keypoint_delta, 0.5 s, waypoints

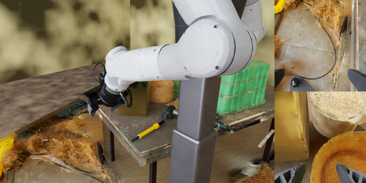R 151 373 1216, -67 73 14, 20 -1 98, 42. L -127 368 749, -34 81 47, 80 -1 59, 82. Camera 539, 0 35 93, 100 0 0

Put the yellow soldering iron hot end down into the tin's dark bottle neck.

R535442500499501497500500506
